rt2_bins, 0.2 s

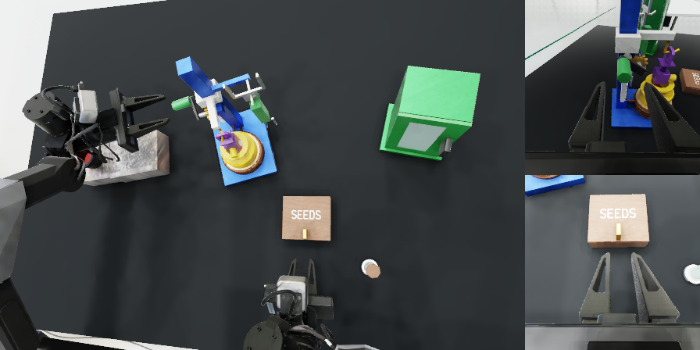R 253 -115 74, 83 1 -56, 1 -100 0, 21. L 518 141 158, 30 -95 -8, -95 -30 0, 39. Camera 302 -190 703, 17 24 -96, 5 -97 -23

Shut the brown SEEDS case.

1 128 128 128 128 128 128 195 128 128 128 128 128 128 146
